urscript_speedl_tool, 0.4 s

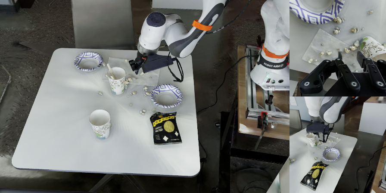R -22 974 1066, -19 95 25, -89 -6 -45, 40. Camera 1105, 0 73 68, 100 0 0

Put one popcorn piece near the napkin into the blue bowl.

speedl(in_tool([0.027, -0.024, 0.098, 0.13, 0.43, 0.27]), a=5)
rq_move(139)
